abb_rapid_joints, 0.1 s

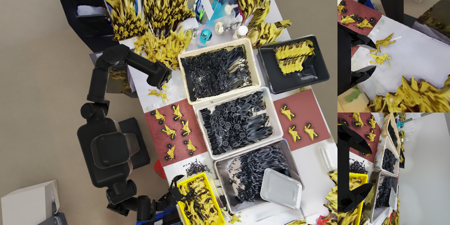R joints 22 -9 -48 -161 -27 63 37, 370 -335 195, 93 26 -26, 27 -96 0, 94. L joints 67 124 63 -104 -116 -69 41, 416 301 47, -8 -16 -98, 83 54 -15, 58. Camera 343 -13 1511, 3 8 -100, 94 -34 0
T_ROB_R: MoveAbsJ [22.4,-9.1,-47.8,-160.5,-27.2,63.0,37.5], vmax, fine, tool0;
T_ROB_R: g_MoveTo 94.4;
T_ROB_L: MoveAbsJ [67.0,123.6,63.5,-104.1,-115.9,-68.7,41.1], vmax, fine, tool0;
T_ROB_L: g_MoveTo 58.0;

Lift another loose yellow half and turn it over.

T_ROB_L: MoveAbsJ [67.0,123.2,62.8,-103.8,-117.0,-67.7,42.0], vmax, fine, tool0;
T_ROB_L: g_MoveTo 58.3;
